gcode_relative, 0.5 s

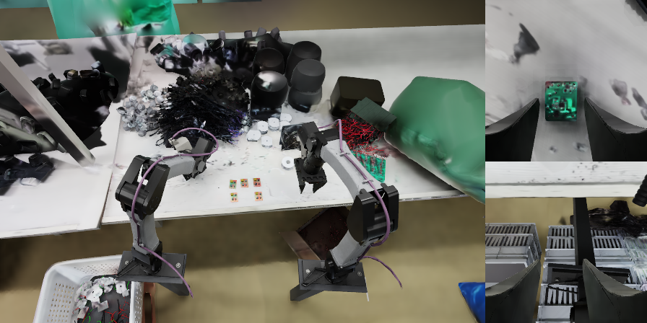R 254 -214 151, 1 1 -100, 12 -99 -1, 43. L 381 235 21, 50 41 -76, 65 -76 2, 46. Camera -173 14 1003, 53 0 -85, 4 -100 2

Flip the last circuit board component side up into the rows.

T1 G91 G1 X0.0 Y0.0 Z0.0 A0.0 B0.0 C0.0 S43.6
T2 G91 G1 X-0.6 Y0.2 Z-0.1 A0.1 B0.1 C-0.1 S46.9
